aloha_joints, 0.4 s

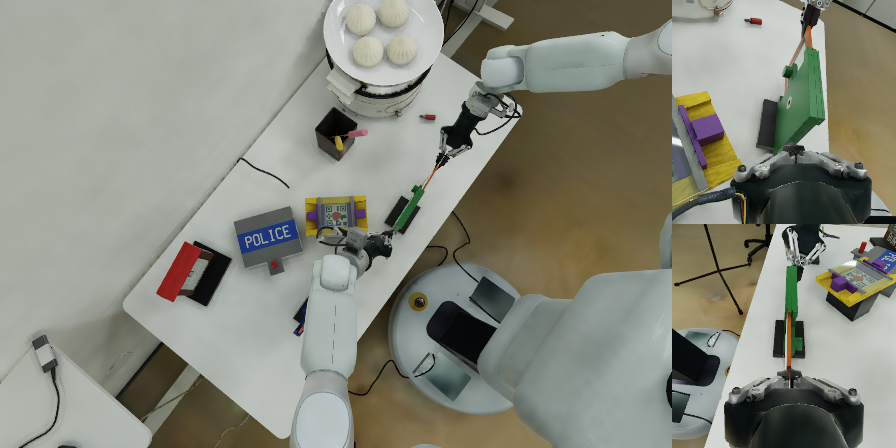R joints -151 -30 74 76 50 25 -52, 416 -268 106, -5 69 -72, 100 7 0, 5. L joints -23 -64 100 -81 -84 10 33, 407 -62 77, -18 -68 -71, -93 -12 35, 0. Camera 434 161 1176, 10 -13 -99, -80 -60 0
[-0.398, -1.115, 1.742, -1.408, -1.463, 0.176, 0.577, 0.00, -2.627, -0.516, 1.295, 1.334, 0.876, 0.441, -0.901, 0.05]

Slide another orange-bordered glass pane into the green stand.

[-0.398, -1.115, 1.742, -1.408, -1.463, 0.176, 0.577, 0.00, -2.623, -0.525, 1.296, 1.361, 0.873, 0.416, -0.878, 0.00]
